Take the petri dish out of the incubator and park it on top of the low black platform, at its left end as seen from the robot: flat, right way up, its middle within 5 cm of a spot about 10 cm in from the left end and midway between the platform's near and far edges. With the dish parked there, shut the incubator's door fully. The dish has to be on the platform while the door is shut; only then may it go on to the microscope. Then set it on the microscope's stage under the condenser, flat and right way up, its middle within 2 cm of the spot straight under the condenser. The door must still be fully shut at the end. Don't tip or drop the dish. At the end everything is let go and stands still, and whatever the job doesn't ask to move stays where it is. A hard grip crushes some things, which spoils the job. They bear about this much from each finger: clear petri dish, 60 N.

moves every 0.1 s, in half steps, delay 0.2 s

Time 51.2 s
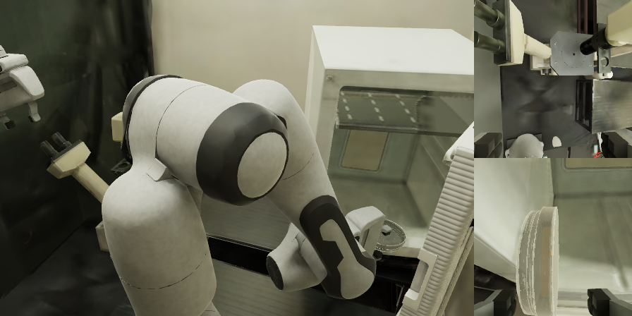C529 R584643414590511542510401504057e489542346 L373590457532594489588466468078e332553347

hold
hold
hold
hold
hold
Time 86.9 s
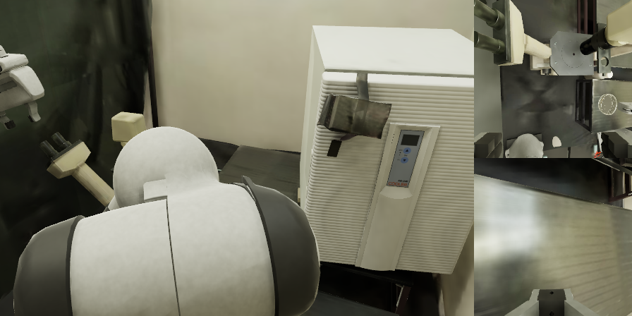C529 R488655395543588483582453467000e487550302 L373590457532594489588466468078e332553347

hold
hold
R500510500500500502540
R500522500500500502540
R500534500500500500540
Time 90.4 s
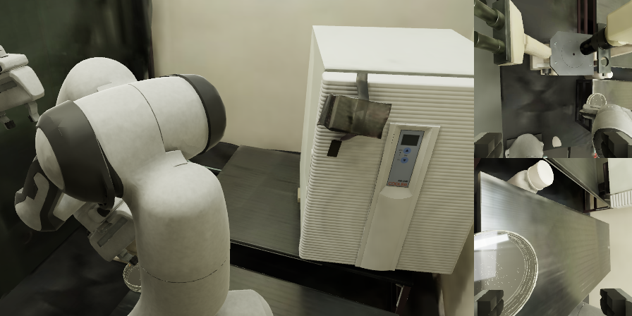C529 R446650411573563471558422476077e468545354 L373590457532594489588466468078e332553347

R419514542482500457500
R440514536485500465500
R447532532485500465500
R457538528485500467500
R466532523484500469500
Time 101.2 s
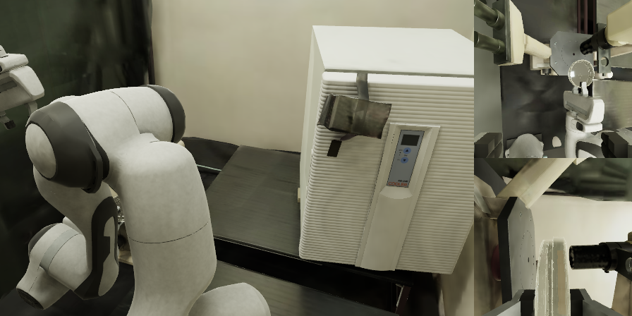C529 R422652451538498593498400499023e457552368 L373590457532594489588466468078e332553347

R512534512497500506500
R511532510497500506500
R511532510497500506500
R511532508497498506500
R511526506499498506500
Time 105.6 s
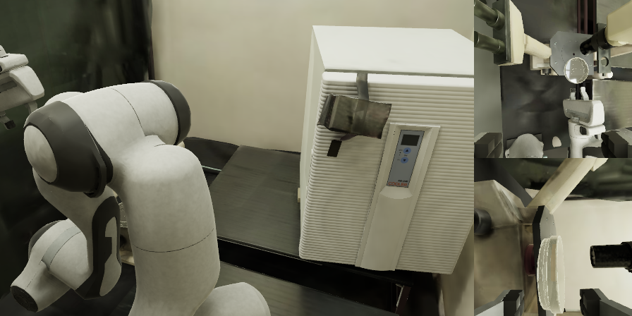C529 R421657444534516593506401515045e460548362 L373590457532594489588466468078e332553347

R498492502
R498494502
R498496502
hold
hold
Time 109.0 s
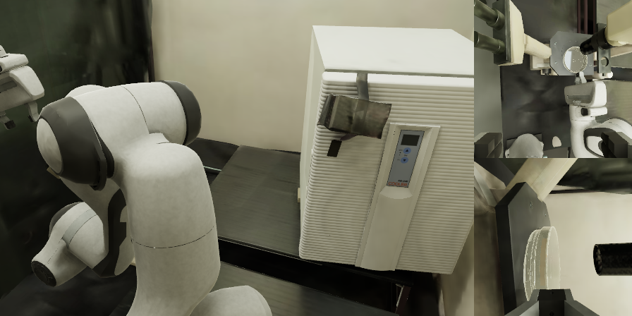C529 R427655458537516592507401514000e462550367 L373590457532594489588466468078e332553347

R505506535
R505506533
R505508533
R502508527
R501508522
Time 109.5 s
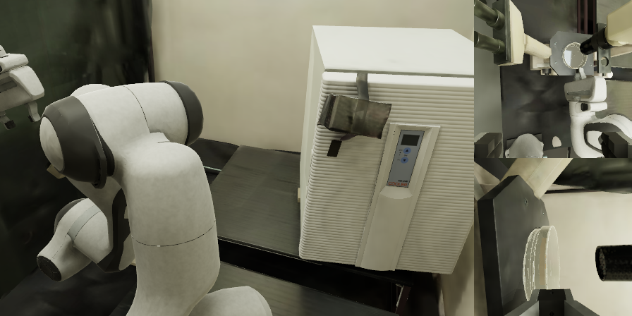C529 R428655462537516592507401514000e462550368 L373590457532594489588466468078e332553347

R499508518
R498506516
R498506514
R500506512
R501504508
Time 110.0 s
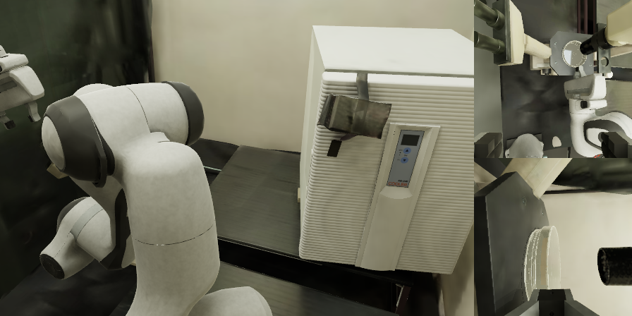C529 R428655464535516592506401514000e462550369 L373590457532594489588466468078e332553347

R499502504
hold
hold
hold
hold
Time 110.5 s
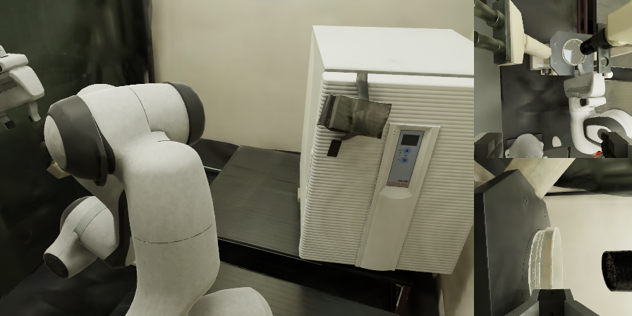C529 R428656465534516593506401515000e462551370 L373590457532594489588466468078e332553347

R492490473
R489484452500496500500
R485480435
R491478438
R498472435500498500500
R503468438
R507470440
R507472442502502500500
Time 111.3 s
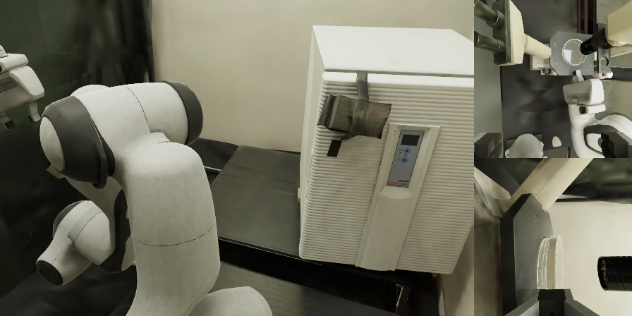C529 R424655459530517594505401516000e462549367 L373590457532594489588466468078e332553347

R508474447
R507476451
R509476453502502502500
R509476455
R511478455
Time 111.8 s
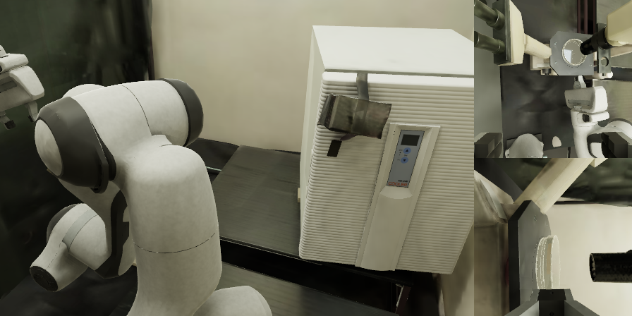C529 R423653454528516594504401516000e463548363 L373590457532594489588466468078e332553347

R510480459
R511482465
R513484470
R512486472
R512486472
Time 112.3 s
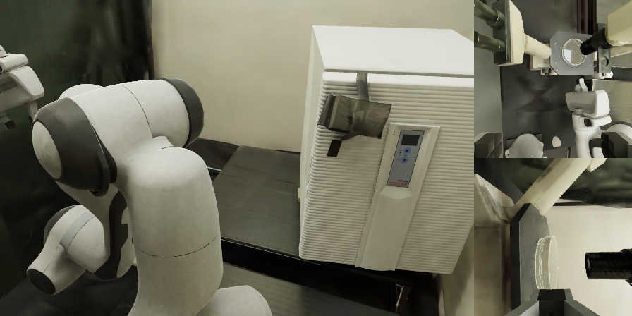C529 R423652452528516595504401515000e464547360 L373590457532594489588466468078e332553347

R512486472
R510486475
R507488483
R505492491
R502498498
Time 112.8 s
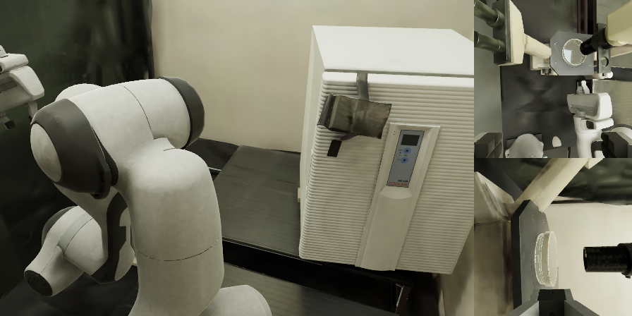C529 R424651449529516594505401515000e464546358 L373590457532594489588466468078e332553347

hold
R497506504
R497506504
R497506504
R497506504
R497506504
R497506504
R497506504
R497506504
R497506504498500500540
R497504504498500500540
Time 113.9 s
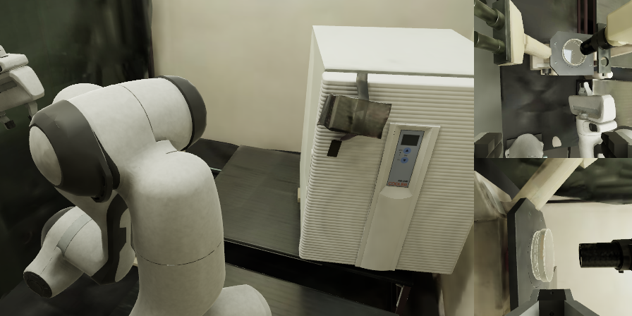C529 R425650448530516594505401515007e465545357 L373590457532594489588466468078e332553347

R497502506500500500540
R497500506500500500540
R499500504500500500529
R500500502500500500511
hold
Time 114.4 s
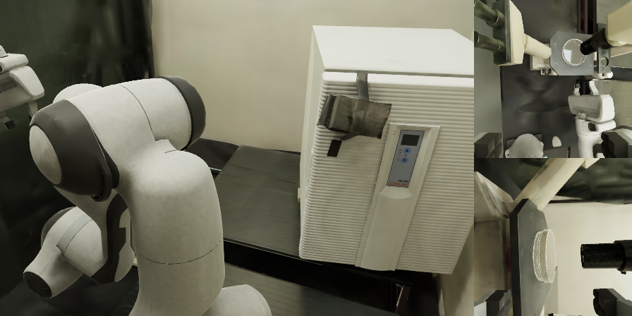C529 R424651449530516594506401515078e465546357 L373590457532594489588466468078e332553347

hold
hold
hold
hold
hold
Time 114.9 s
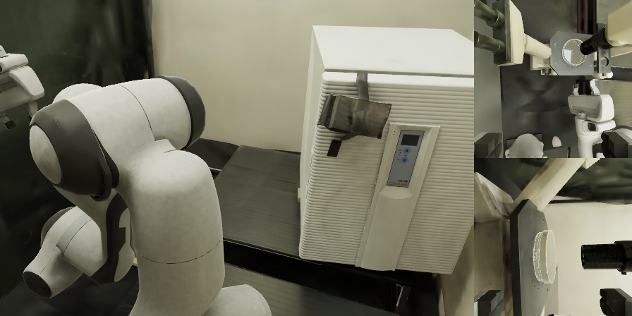C529 R424651449530516594506401515077e465546357 L373590457532594489588466468078e332553347

hold
hold
hold
hold
hold
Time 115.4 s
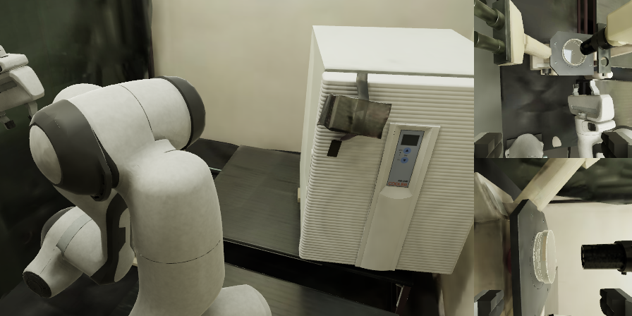C529 R424651449530516594506401515077e465546357 L373590457532594489588466468078e332553347

hold
hold
hold
hold
hold
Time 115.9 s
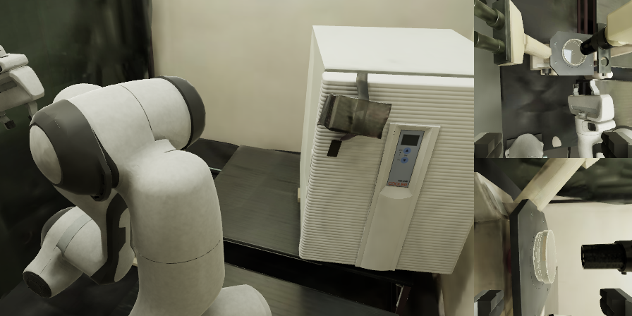C529 R424651449530516594506401515077e465546357 L373590457532594489588466468078e332553347

done
